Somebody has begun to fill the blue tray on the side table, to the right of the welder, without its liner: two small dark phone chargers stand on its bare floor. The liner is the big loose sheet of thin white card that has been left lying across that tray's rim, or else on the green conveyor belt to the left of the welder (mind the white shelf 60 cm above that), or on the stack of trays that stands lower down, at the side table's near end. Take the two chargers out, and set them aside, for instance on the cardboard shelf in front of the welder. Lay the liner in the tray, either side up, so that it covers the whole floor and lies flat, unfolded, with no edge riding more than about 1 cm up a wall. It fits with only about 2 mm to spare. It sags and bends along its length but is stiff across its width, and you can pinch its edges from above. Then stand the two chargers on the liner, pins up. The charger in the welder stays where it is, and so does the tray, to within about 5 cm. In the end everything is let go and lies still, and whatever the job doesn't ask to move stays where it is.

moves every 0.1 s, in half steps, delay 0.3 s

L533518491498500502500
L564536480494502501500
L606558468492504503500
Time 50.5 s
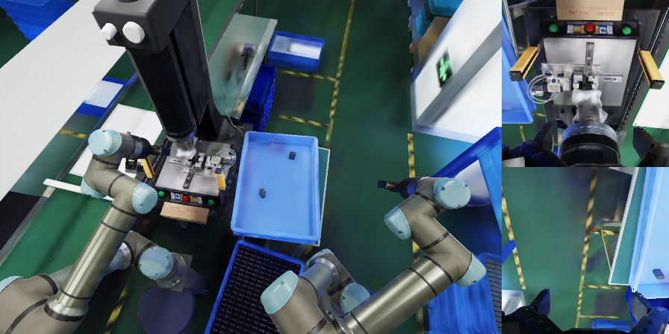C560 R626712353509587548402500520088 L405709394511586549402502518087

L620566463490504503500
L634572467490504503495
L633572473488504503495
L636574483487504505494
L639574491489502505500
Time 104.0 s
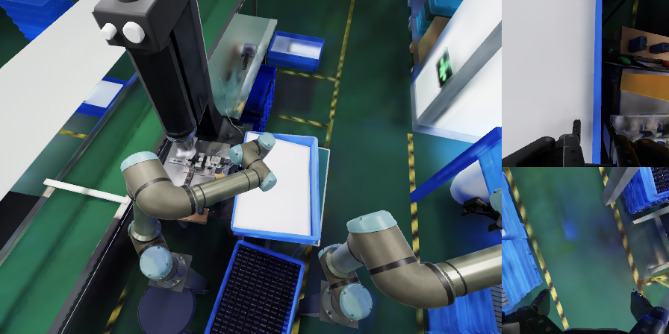C560 R697724323500600500419500558088 L484788408464593501407465513028

L498508500
L498508500
L498508500
L496508500
L498508500
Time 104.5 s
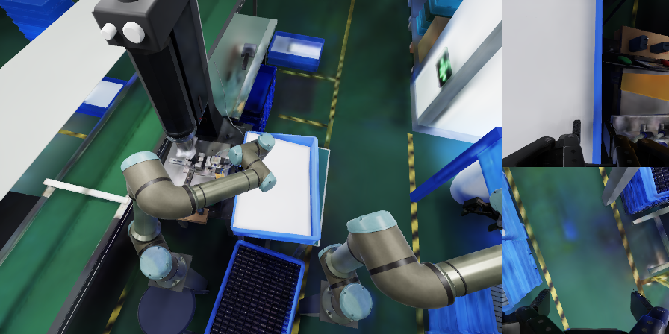C560 R697724323500600500419500558088 L484789408465593501407465513028

L498506500
L500504500
hold
hold
L500502500500498500472
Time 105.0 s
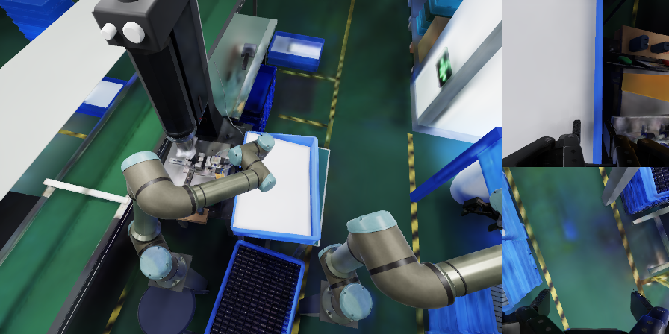C560 R697724323500600500419500558088 L484790408464593501407465513028

L500502500500498500472
L500502500500500500473
L500500500500500500488
L500500500500500500492
L500500500500500500492
L500500500500500500492
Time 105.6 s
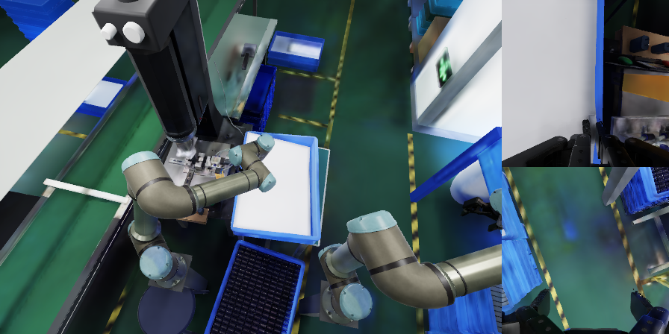C560 R697724323500600500419500558088 L484790408464593500407465512008

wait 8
L500498500502500502492
L502496500
L504494500501500506492
L504494500
L504496498501500506492
L504496498
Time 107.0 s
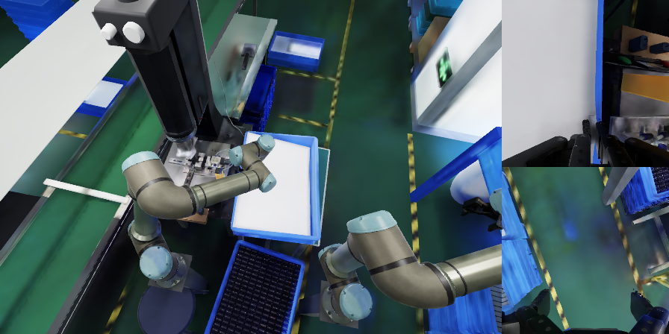C560 R697724323500600500419500558088 L484790408463593501408463512008

L504496498502502504492
L504496500500502504492
L506498499499502506492
L506498499
L506498497502500504492
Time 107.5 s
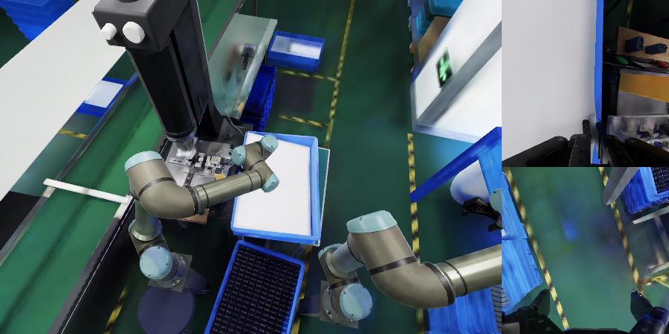C560 R697724323500600500419500558088 L484789408460592502409460512008

L506498499502500504492
L508498499501500506492
L506498499
L506498499502500504492
L506498499500500504492
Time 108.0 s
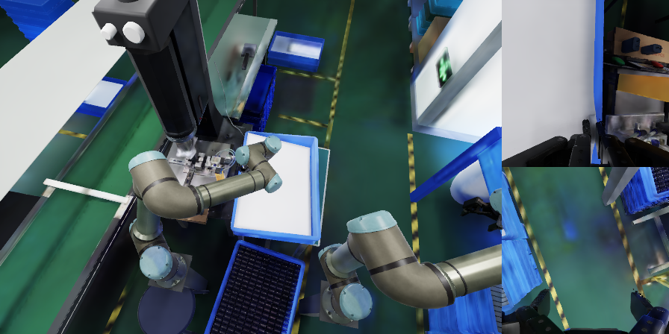C560 R697724323500600500419500558088 L485789408456590502411456512008

L508500499499500506492
L508500499
L506502497502500504492
L506500497502502504492
L506500497
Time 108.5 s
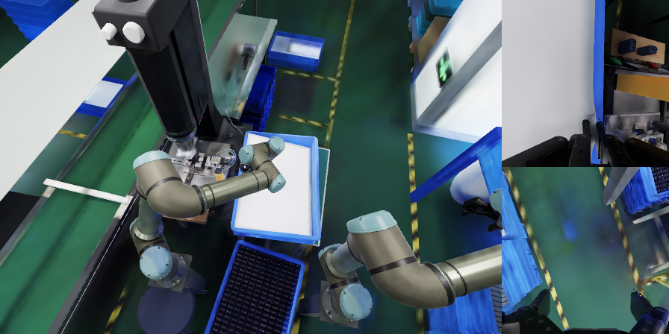C560 R697724323500600500419500558088 L486788408453588502413453512008

L506500499500502504492
L506502499499500506492
L508502499
L508500497502500504492
L506500497
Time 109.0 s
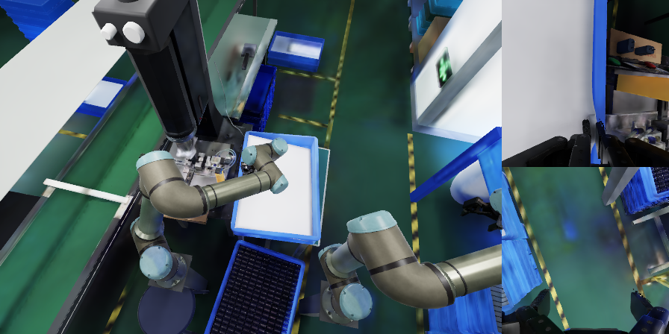C560 R697724323500600500419500558088 L487788407450587503414450512008

L504502498502500504492
L502504500
L500506500
L500506498500500502492
L500506498
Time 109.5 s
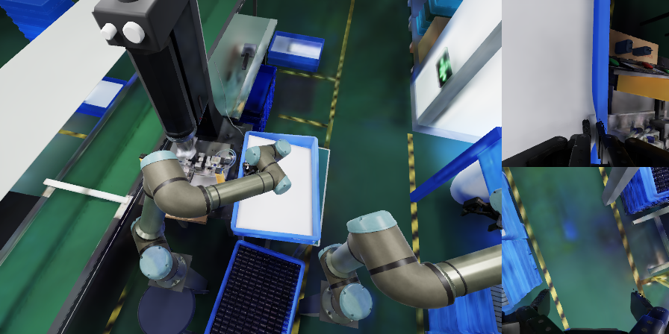C560 R697724323500600500419500558088 L488789407447585504416447511008

L500506498500502504492
L502504498
L502506498
L502506498500500502492
L502506498
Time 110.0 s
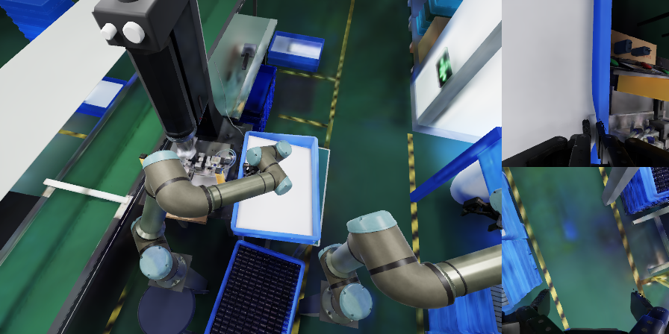C560 R697724323500600500419500558088 L488790407446584504417446511008

L500504498
L500504500500500502492
L500506498
L500506498500500504492
L502504498
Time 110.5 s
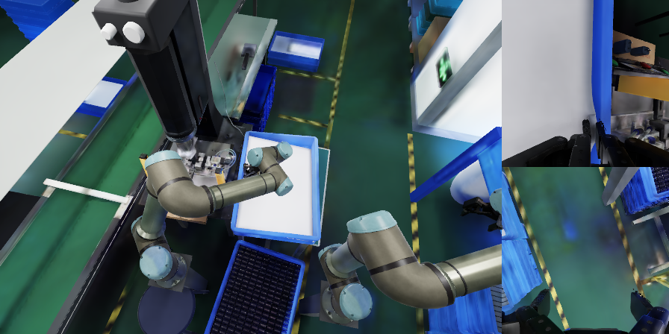C560 R697724323500600500419500558088 L488791407445583504418445511008

L500506498500500504492
L502506498
L502506498502500504492
L502506500
L500506500
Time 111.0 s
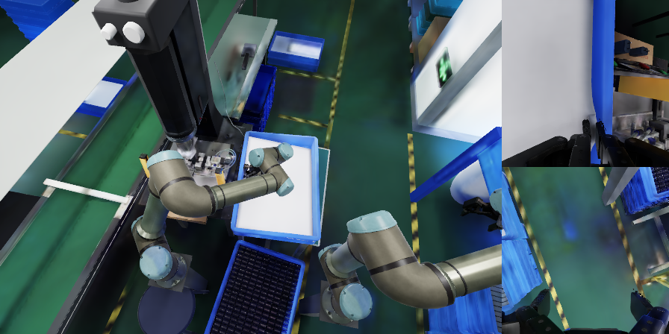C560 R697724323500600500419500558088 L488792407443582504419443511008

L500504498500502502492
L500506498
L500504498
L500506498500500502492
L500506498
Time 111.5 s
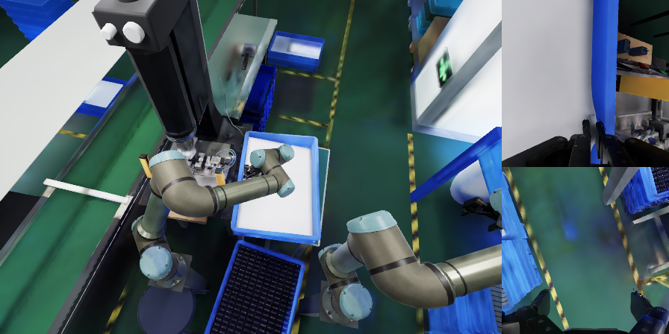C560 R697724323500600500419500558088 L488793407441581505420441511008

L500506498
L500504498500500502492
L500506498
L500506498
L502506498500500502492
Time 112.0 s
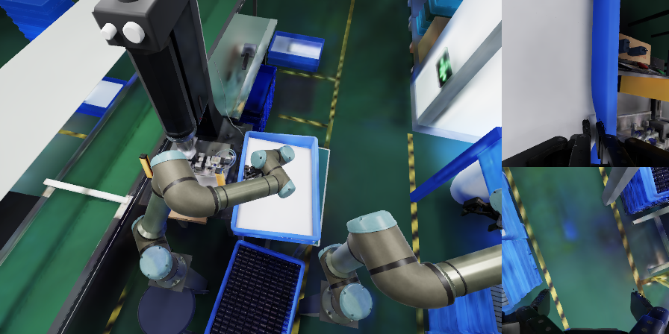C560 R697724323500600500419500558088 L488794407440580505421440511008

L502508498
L500506498
L500506498
L500506498500502502492
L500506498
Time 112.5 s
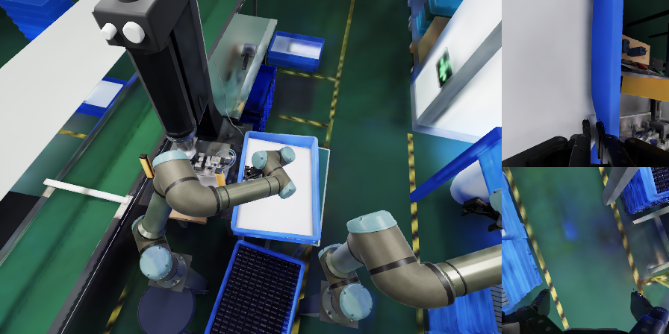C560 R697724323500600500419500558088 L488796407439579505422439511008

L500506498
L500506496500500502492
L500506496
L500506496
L502506498
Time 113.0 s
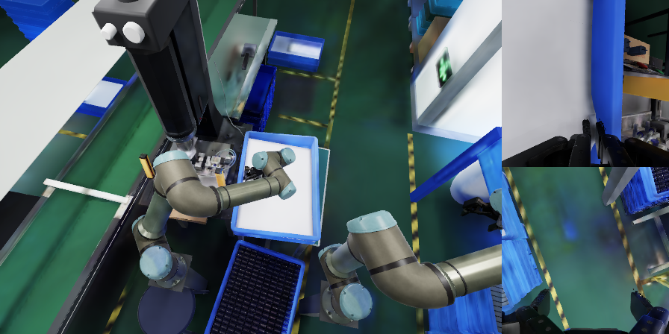C560 R697724323500600500419500558088 L488797407438578505422438511008

L502506498
L500506498500500502492
L500506498
L500508498
L502506498500500502492
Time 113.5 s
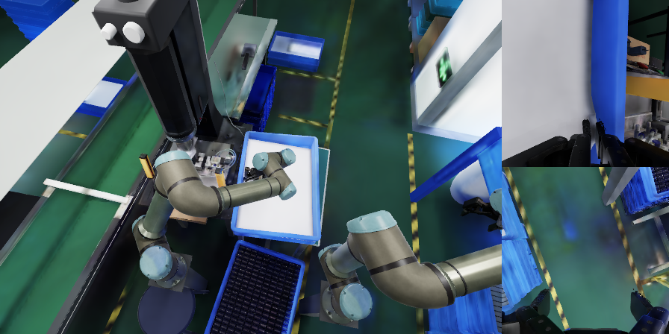C560 R697724323500600500419500558088 L488798406437578505423437511008

L502506498
L502506498
L502506498500500502492
L502506498
L502506498
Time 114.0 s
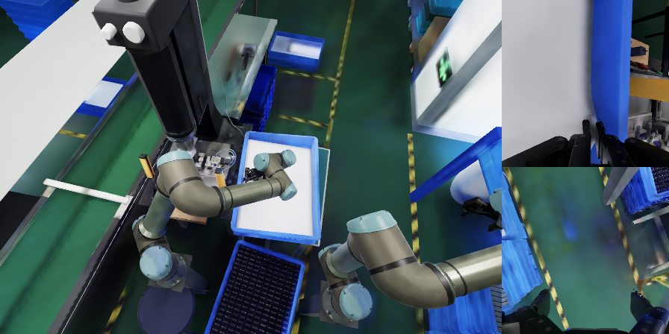C560 R697724323500600500419500558088 L488799406436577505424436510008

L502506498500502502492
L502506498
L500504498
hold
hold
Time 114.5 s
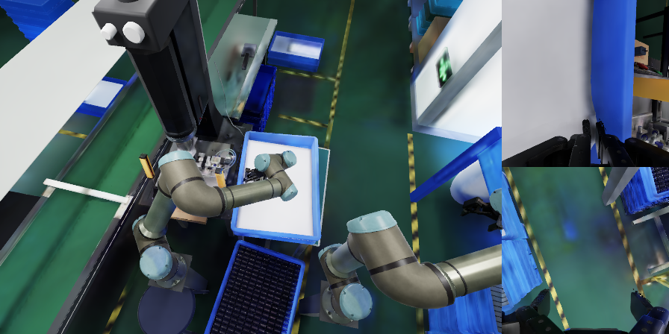C560 R697724323500600500419500558088 L488800406435576505425435511008

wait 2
L502500498500500500514
L502500500500500500512
L504498498500500500512
L506494501
L526472499
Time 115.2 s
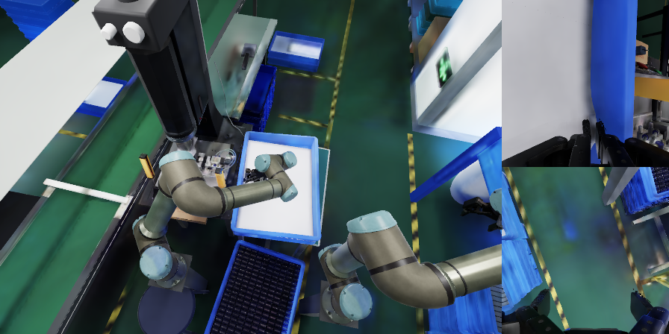C560 R697724323500600500419500558088 L488801406435576506425435511013

L545450496
L553422489499500490500
L546408482500500482500
L529382467497500464505
L519368454499502452505
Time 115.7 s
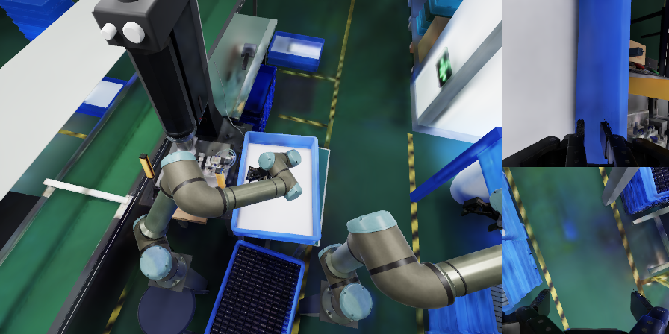C560 R697724323500600500419500558088 L493795405435576505425435511020

L477392425495502443508
L443428406495504445500
L412480391494504453507
L404504392496504459500
L395526399496504463506
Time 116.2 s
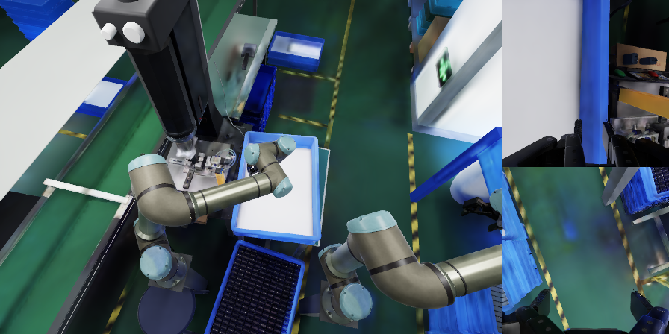C560 R697724323500600500419500558088 L498772397459591505410459513025

L388528407494506463500
L378540434495504471506
L370548457498502480500
L366560493501500492507
L366564513
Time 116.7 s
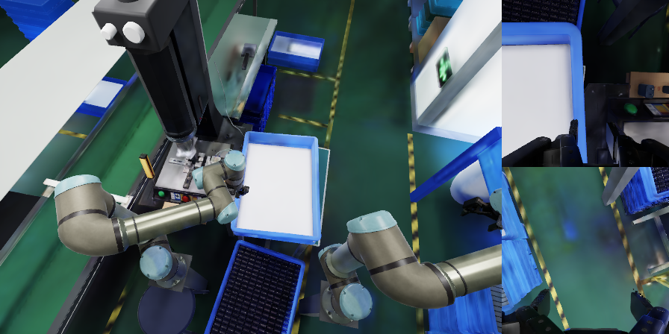C560 R697724323500600500419500558088 L475773373491600501402491517034

L371572530500500500507
L374576532
L393596530500500500506
L407612527
L444610519
